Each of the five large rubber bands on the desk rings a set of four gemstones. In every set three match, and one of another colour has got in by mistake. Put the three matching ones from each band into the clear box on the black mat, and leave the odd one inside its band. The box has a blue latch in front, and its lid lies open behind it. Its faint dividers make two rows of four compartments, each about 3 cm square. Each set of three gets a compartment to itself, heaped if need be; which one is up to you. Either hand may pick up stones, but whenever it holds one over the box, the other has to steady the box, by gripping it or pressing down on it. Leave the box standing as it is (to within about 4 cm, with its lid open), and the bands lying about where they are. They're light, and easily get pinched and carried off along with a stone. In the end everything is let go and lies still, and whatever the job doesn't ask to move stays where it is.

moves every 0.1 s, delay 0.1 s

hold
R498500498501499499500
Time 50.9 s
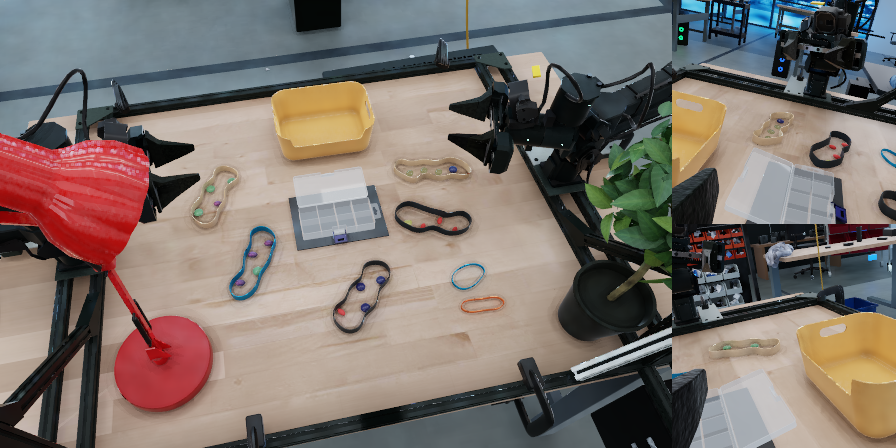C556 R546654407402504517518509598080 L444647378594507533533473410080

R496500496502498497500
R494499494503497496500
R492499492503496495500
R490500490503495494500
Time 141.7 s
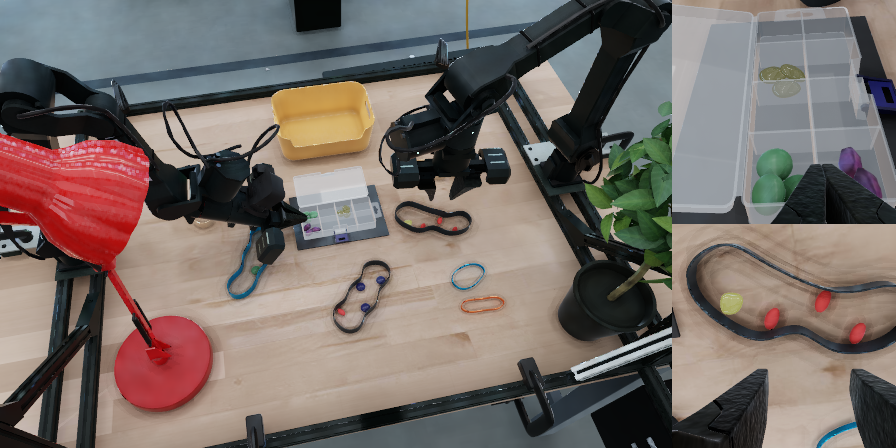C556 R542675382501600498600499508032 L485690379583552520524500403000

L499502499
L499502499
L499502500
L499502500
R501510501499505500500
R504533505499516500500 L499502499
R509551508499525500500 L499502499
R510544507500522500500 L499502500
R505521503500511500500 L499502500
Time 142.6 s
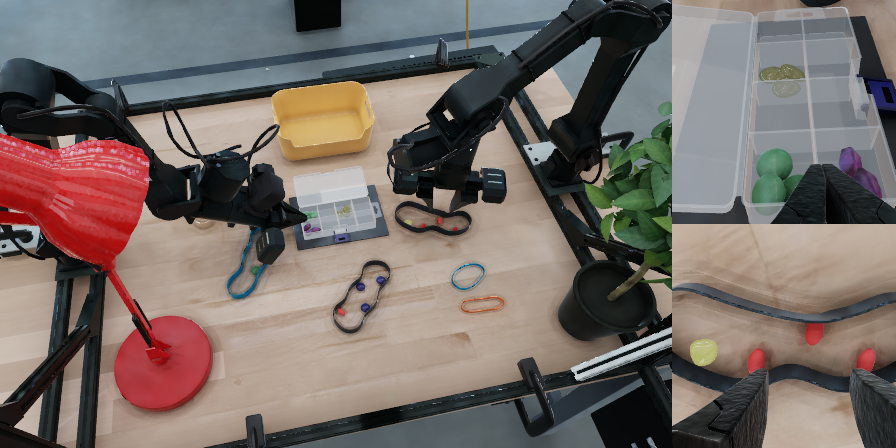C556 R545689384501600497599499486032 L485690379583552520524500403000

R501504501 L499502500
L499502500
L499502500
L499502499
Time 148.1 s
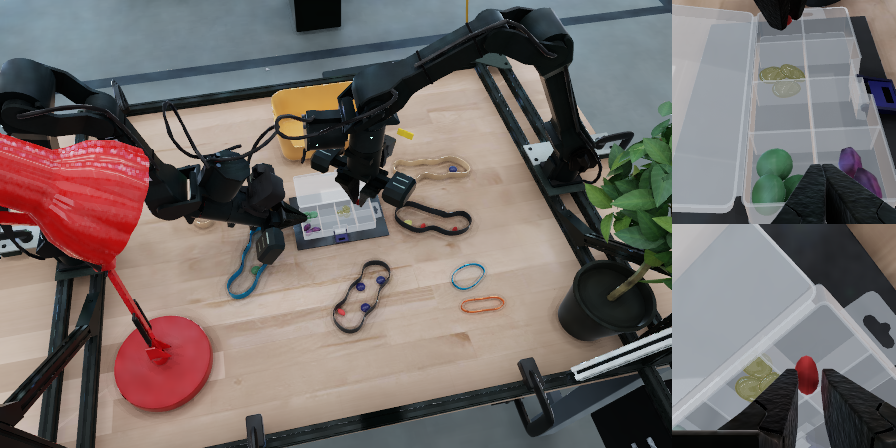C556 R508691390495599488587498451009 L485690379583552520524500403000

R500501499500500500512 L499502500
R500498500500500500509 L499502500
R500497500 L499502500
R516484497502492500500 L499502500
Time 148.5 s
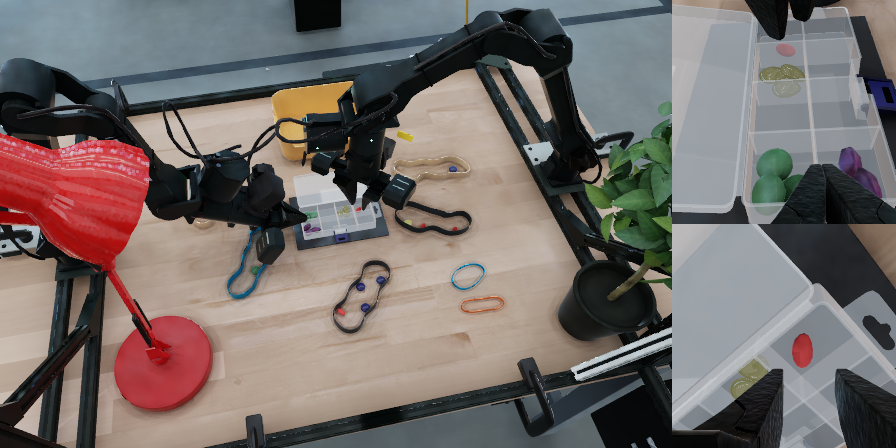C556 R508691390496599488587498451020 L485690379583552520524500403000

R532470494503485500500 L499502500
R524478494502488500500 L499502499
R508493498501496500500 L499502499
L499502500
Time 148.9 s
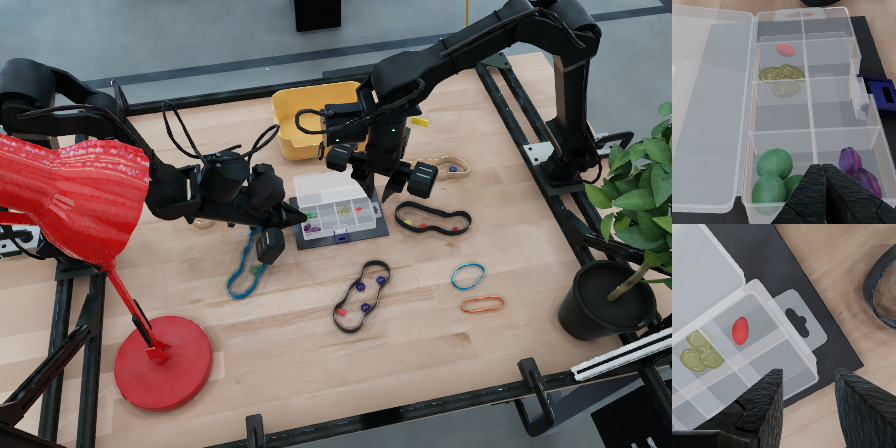C556 R515683388497599490593499464020 L485690379583552520524500403000

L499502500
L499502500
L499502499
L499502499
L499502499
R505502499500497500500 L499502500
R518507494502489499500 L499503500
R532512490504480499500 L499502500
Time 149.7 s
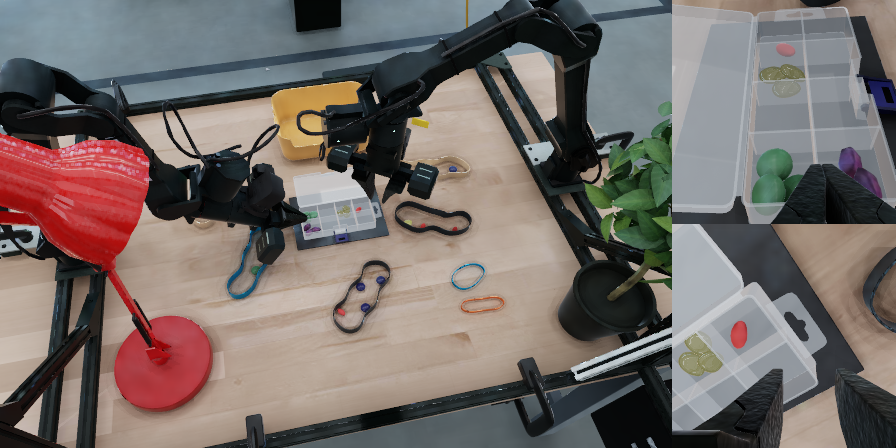C556 R517684387497599490594499466020 L485690379583552520524500403000

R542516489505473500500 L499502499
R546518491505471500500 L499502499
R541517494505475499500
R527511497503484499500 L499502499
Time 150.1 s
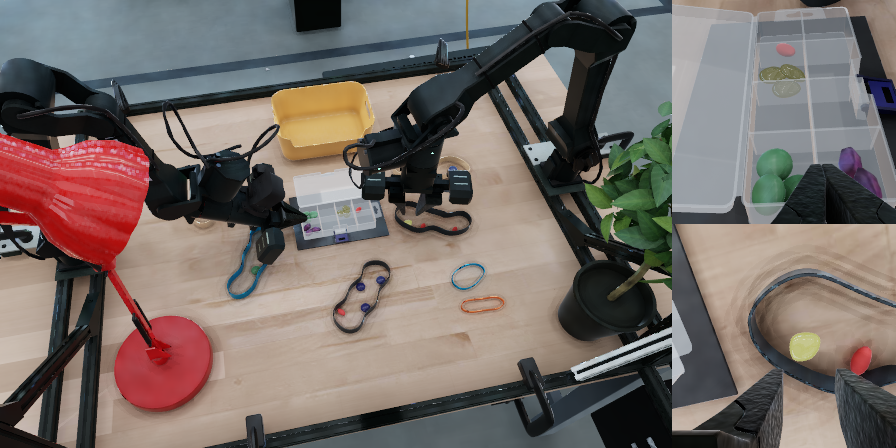C556 R533690383501600496600499501020 L485690379583552520524500403000

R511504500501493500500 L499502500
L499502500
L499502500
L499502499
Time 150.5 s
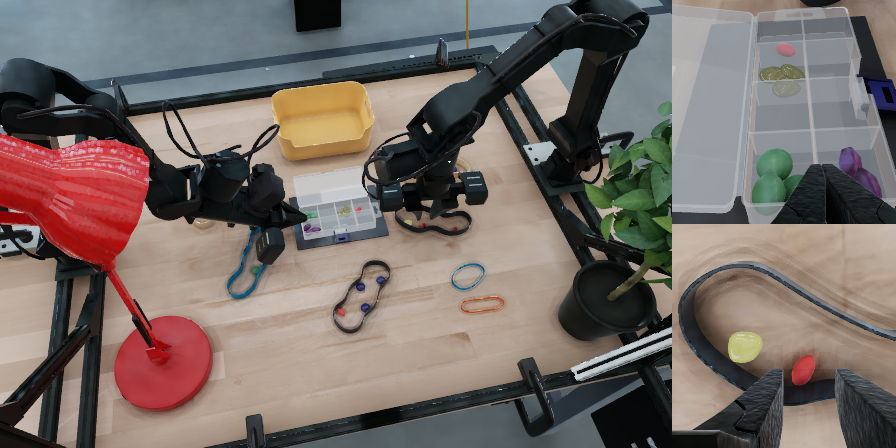C556 R538692383502600497599499511020 L485690379583552520524500403000

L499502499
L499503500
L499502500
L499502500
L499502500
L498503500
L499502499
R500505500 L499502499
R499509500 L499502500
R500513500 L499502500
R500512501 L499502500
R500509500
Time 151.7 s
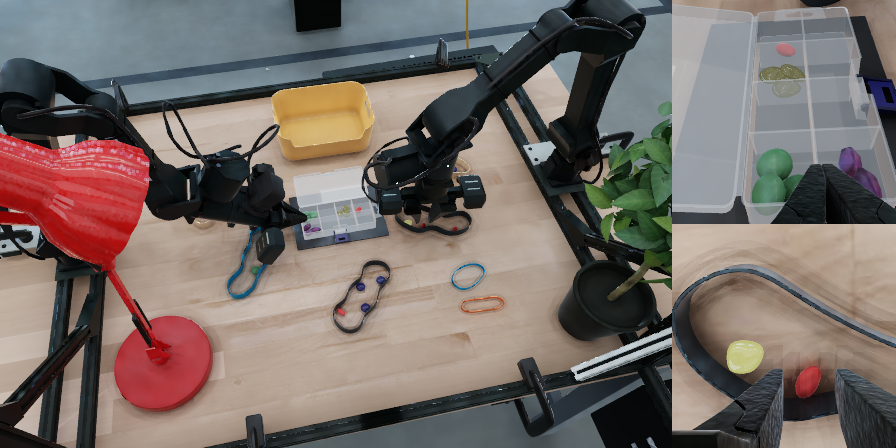C556 R537695383501600497599499511020 L485690379583552520524500403000

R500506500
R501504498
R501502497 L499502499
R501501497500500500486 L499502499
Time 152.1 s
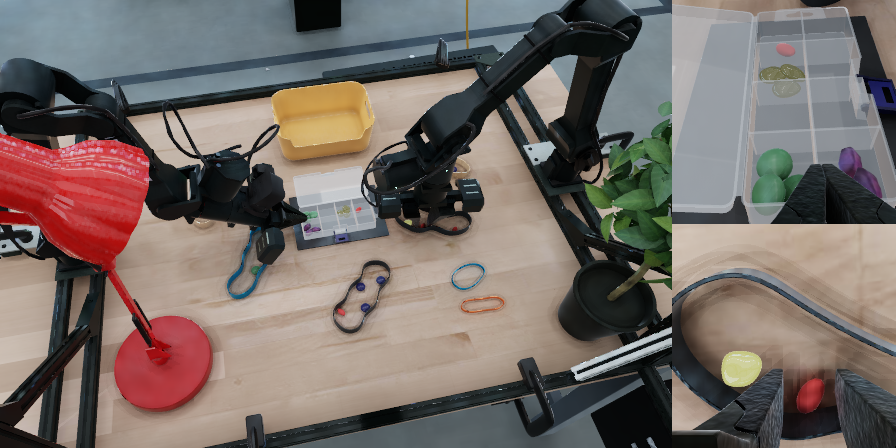C556 R537698382501600497599499512020 L485690379583552520524500403000

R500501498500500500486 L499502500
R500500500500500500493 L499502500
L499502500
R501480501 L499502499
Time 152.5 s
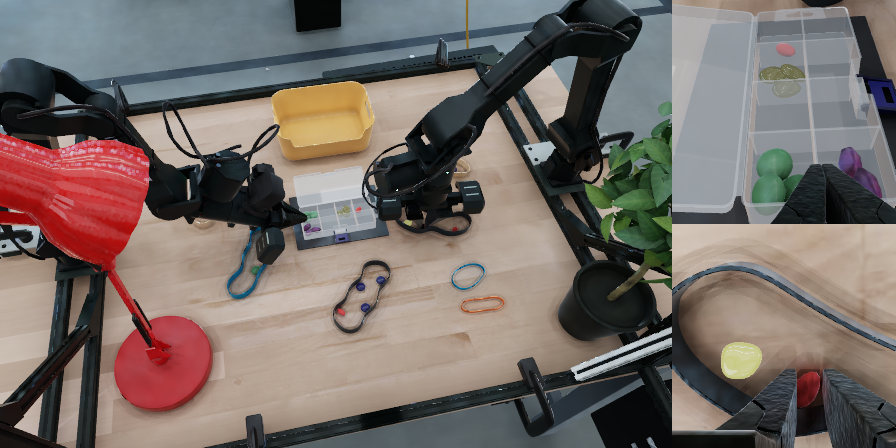C556 R537698382501600497599499512010 L485690379583552520524500403000

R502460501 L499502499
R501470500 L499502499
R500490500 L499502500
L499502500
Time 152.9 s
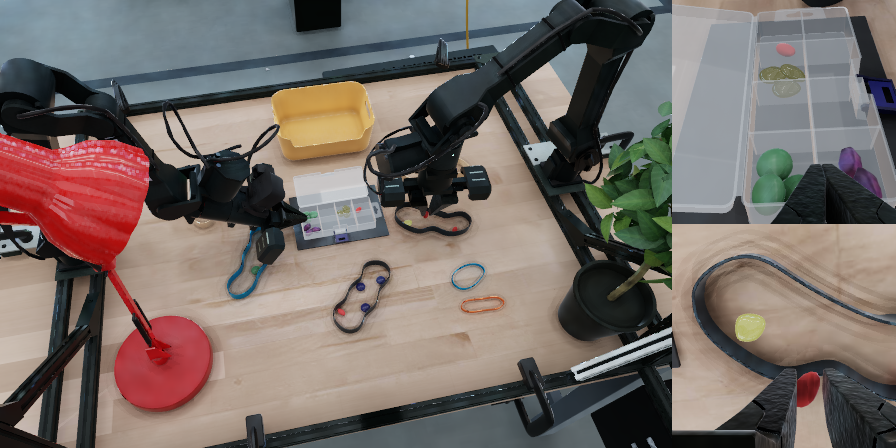C556 R538688382501600497599499512010 L485690379583552520524500403000

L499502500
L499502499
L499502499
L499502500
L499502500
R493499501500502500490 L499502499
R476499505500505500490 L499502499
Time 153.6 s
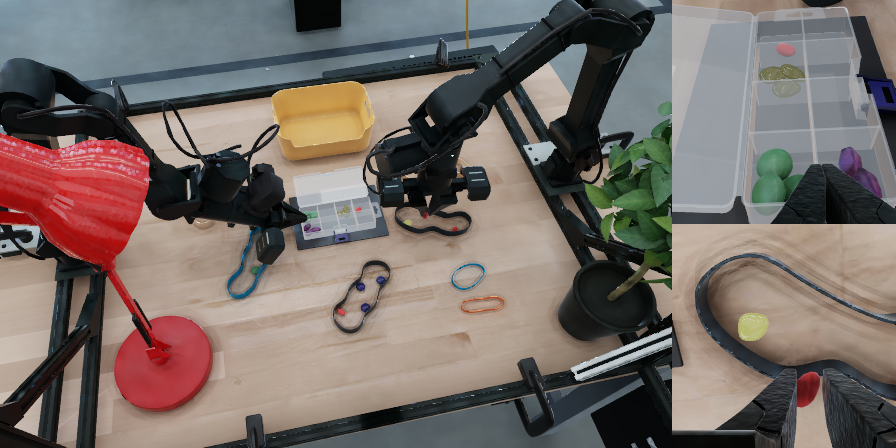C556 R537688382501600497599499511010 L485690379583552520524500403000

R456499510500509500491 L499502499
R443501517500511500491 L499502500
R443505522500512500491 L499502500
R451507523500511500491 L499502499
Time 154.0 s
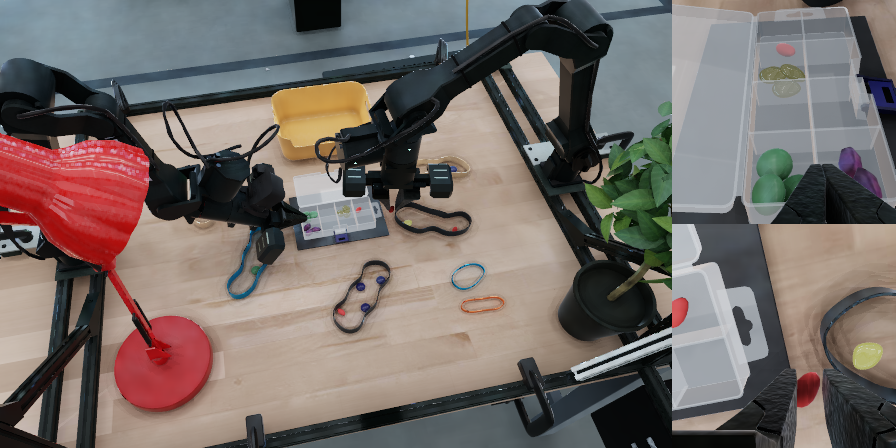C556 R520688387501600497600499499010 L485690379583552520524500403000

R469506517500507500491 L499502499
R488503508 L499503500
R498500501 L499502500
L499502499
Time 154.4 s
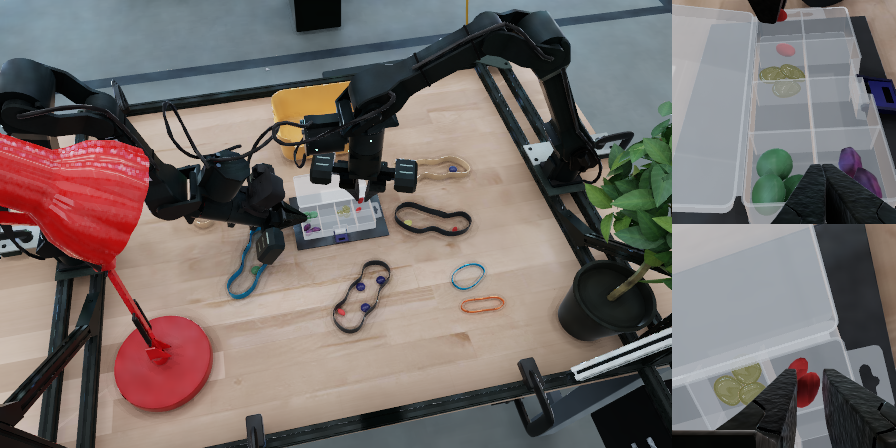C556 R509690392500600497600500490010 L485690379583552520524500403000

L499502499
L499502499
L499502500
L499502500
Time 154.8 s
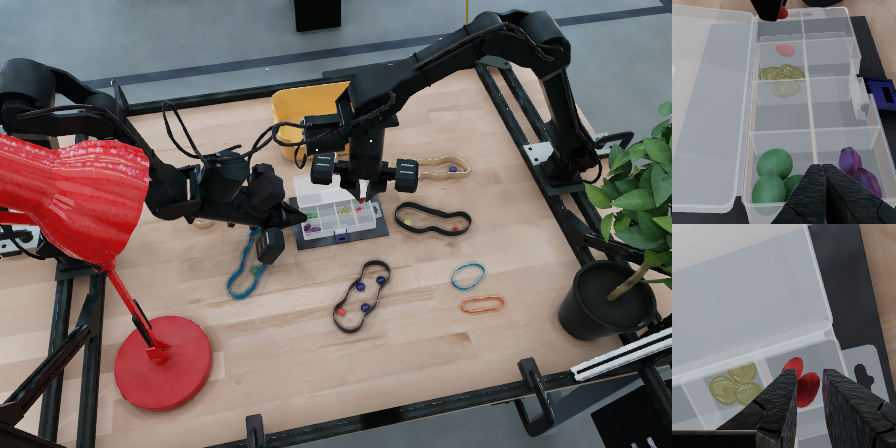C556 R509690392501600497600499491010 L485690379583552520524500403000

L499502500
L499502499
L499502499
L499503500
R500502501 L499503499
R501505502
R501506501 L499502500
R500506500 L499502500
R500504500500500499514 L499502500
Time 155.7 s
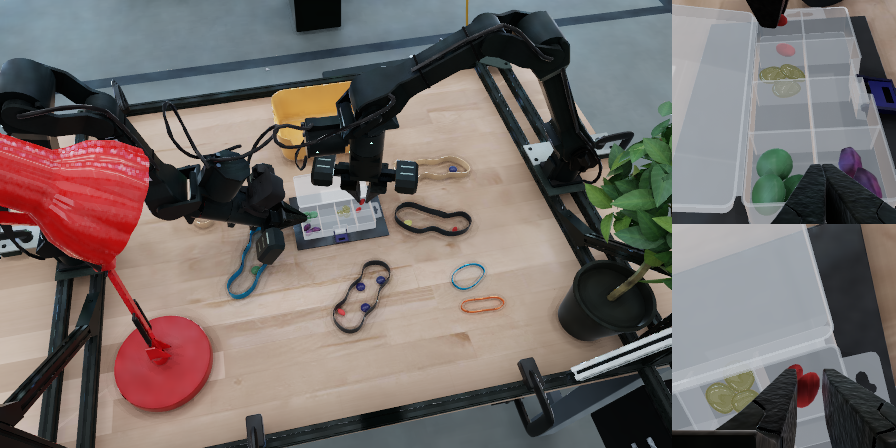C556 R509692392501600497600499491010 L485690379583552520524500403000

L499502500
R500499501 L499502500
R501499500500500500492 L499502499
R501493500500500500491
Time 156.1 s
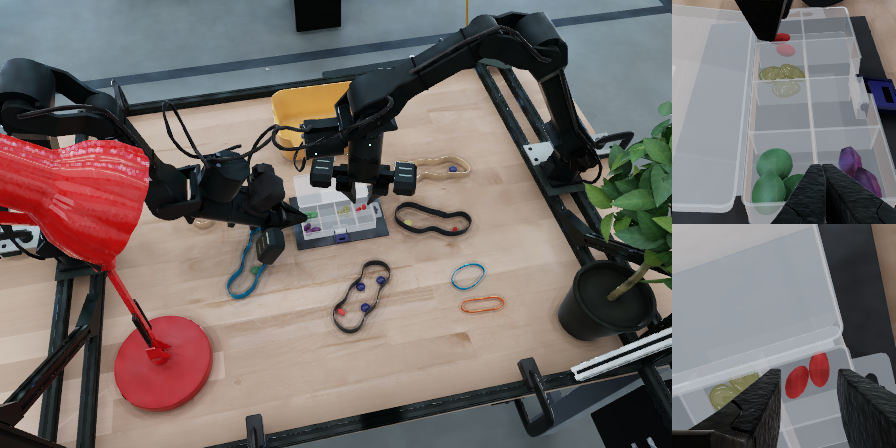C556 R509692392500600497600499491021 L485690379583552520524500403000

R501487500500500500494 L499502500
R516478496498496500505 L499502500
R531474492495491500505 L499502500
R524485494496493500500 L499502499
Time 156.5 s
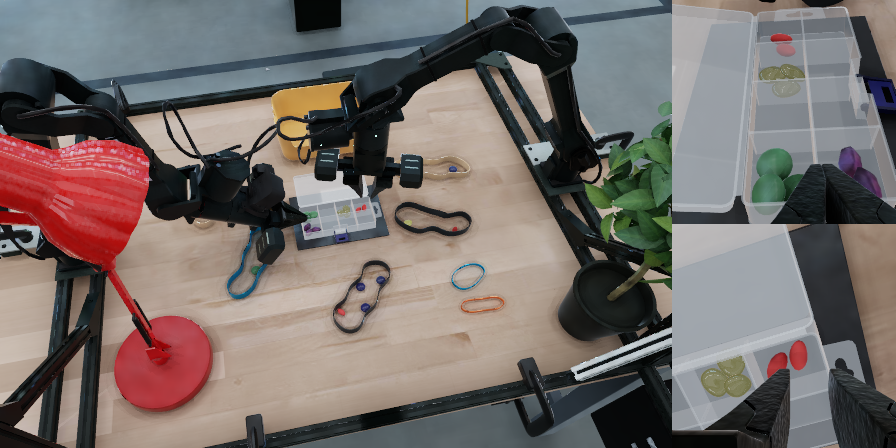C556 R513686392501600496600499494016 L485690379583552520524500403000

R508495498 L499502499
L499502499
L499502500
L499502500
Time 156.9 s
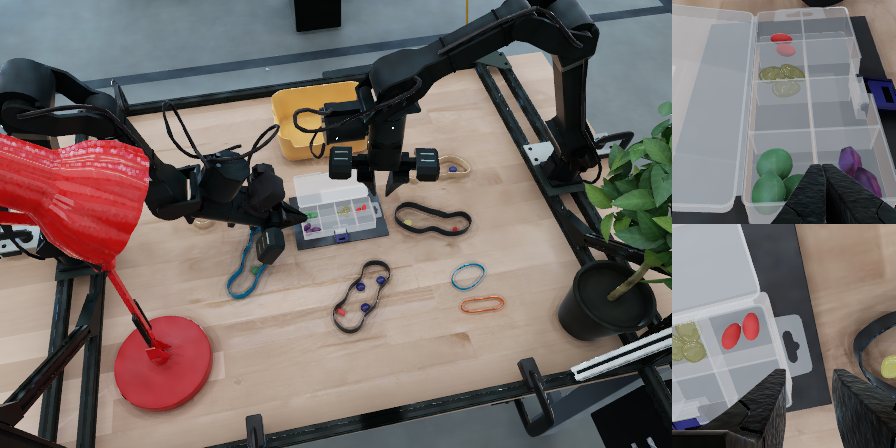C556 R517684390501600493600499499018 L485690379583552520524500403000

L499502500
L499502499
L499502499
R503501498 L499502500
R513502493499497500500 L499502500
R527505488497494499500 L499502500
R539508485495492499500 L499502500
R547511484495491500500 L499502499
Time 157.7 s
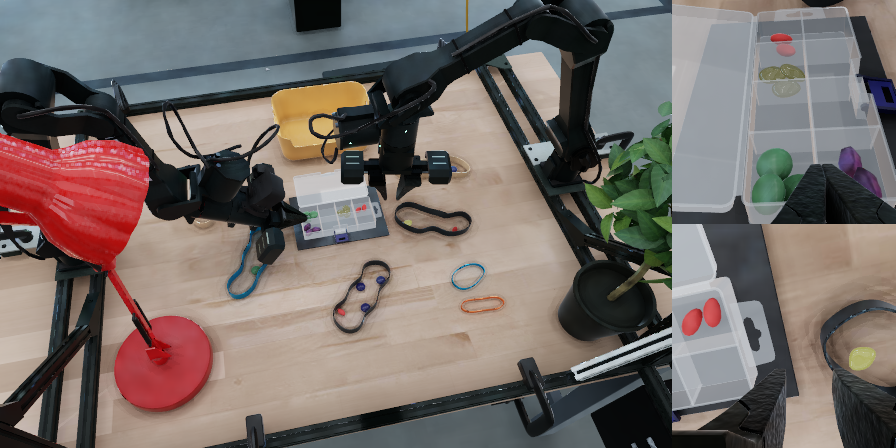C556 R524685387502600491600498503018 L485690379583552520524500403000

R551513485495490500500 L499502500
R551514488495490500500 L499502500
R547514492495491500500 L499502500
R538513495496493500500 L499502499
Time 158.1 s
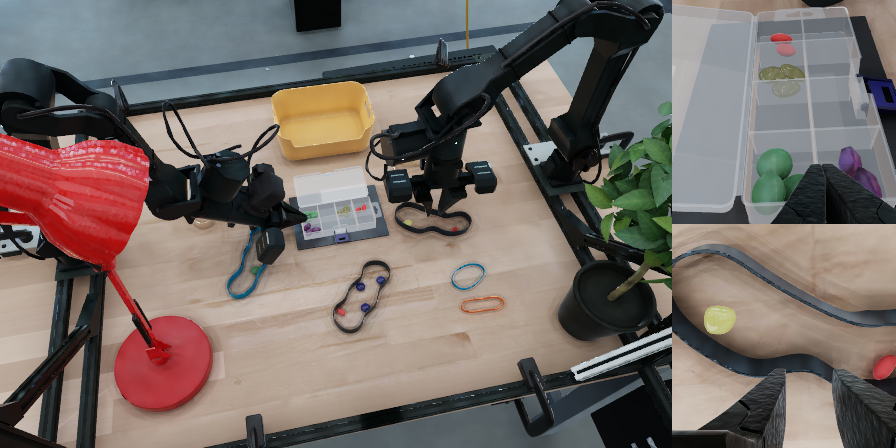C556 R544689382503599484599499516018 L485690379583552520524500403000

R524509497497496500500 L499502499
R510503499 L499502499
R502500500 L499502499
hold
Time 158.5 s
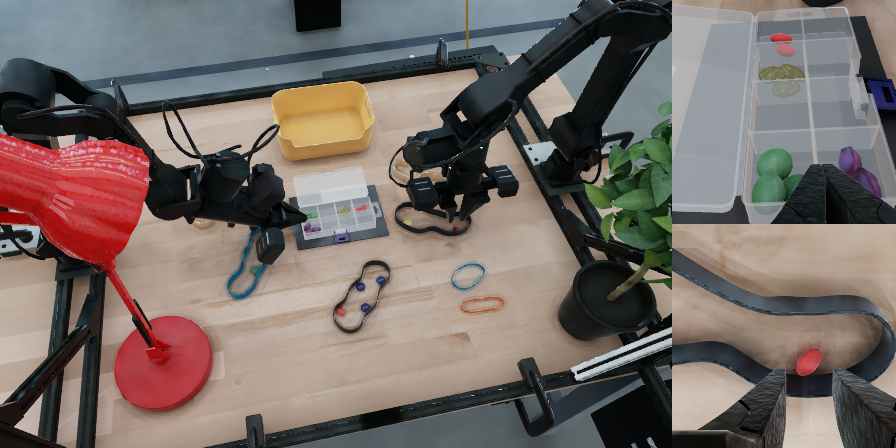C556 R552692381504598481598500521018 L485690379583552520524500403000

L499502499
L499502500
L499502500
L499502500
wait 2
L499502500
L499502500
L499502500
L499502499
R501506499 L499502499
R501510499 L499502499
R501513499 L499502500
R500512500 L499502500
